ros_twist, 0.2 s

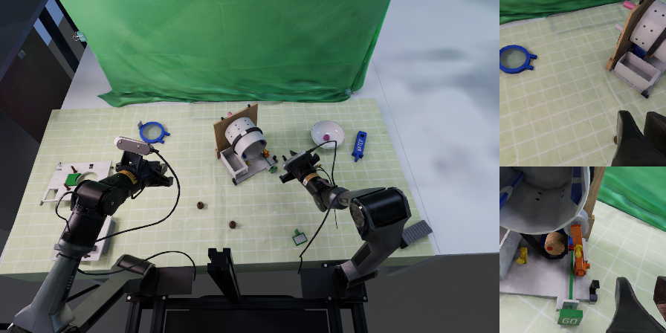R 376 -143 98, 85 40 -35, 49 -84 23, 24. L 227 223 285, 68 -25 -69, -31 -95 4, 15. Camera -136 -10 934, 49 0 -87, 1 -100 0

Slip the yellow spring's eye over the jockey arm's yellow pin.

right_twist: {linear: {x: -0.015, y: -0.121, z: 0.001}, angular: {x: 0.13, y: 0.16, z: -0.07}}
right_gripper: {position: 0.027}
left_twist: {linear: {x: 0.000, y: 0.000, z: 0.000}, angular: {x: 0.00, y: 0.00, z: 0.00}}
left_gripper: {position: 0.014}
